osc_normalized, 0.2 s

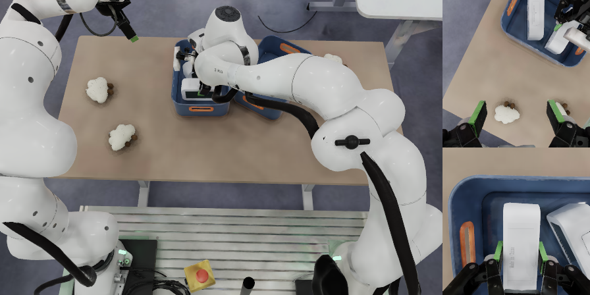R 549 107 76, 0 25 -97, 100 2 1, 47. L 604 318 276, 14 -22 -97, -85 -52 0, 82. Camera -193 26 1118, 44 1 -90, 3 -100 0

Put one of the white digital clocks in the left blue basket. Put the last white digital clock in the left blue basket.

[0.000, -0.001, -0.027, 0.000, 0.000, 0.000, 0.84, 0.000, 0.000, 0.000, 0.000, 0.000, 0.000, -1.00]
